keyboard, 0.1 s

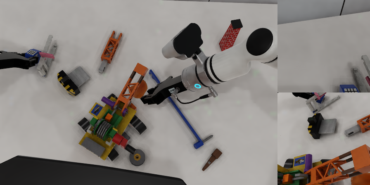R 27 699 276, -61 79 5, 53 37 76, 26. L -303 718 394, 31 80 51, 92 -11 -38, 27. Camera 756, 0 93 38, 100 0 0

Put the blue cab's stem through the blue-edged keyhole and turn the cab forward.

R> x1 L> x12
